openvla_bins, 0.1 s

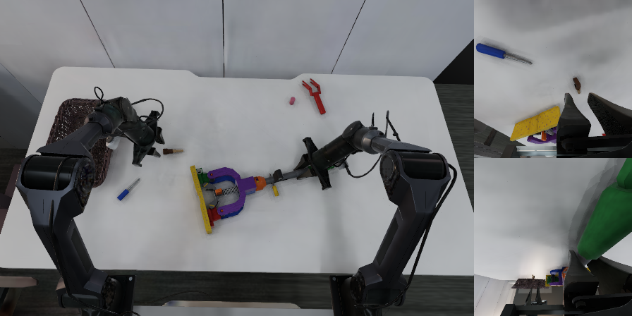R 197 47 953, -54 46 71, 27 89 -37, 21. L -238 -30 916, 20 36 91, 24 -92 32, 35. Camera 903, 3 -41 -91

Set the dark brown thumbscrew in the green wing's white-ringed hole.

128 128 128 128 128 128 0 125 125 130 124 125 107 90
